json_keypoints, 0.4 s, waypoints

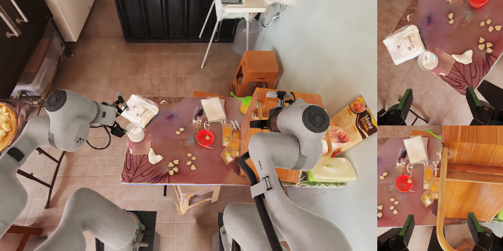R 348 -324 404, 48 0 -87, 1 -100 1, 85. L 374 282 343, 35 -22 -91, -78 -61 -16, 86. Camera -106 -15 1124, 52 0 -85, 2 -100 1
{"right": {"points": [289.8, -323.7, 508.7, 347.3, -271.3, 403.3, 348.7, -376.4, 404.2]}, "left": {"points": [331.7, 308.6, 451.9, 333.0, 250.2, 334.5, 415.4, 314.2, 351.1]}}

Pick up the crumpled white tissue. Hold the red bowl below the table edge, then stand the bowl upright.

{"left": {"points": [384.0, 261.9, 358.9, 351.3, 241.6, 233.6, 453.7, 226.0, 253.9]}}
